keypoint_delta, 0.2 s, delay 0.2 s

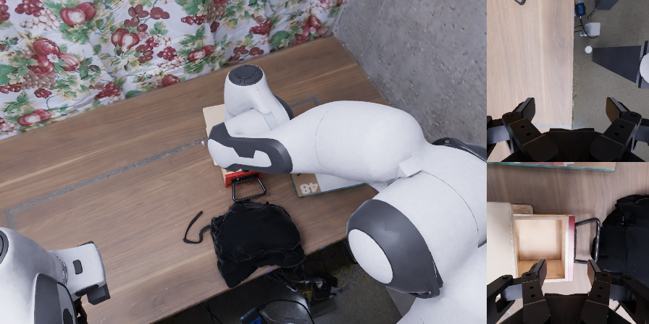R -2 891 516, -2 100 -1, 27 0 -96, 51. L -292 729 111, -1 100 -1, 41 0 -91, 85. Camera 1043, 0 87 49, 100 0 0

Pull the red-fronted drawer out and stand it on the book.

R496505504505500502504501502
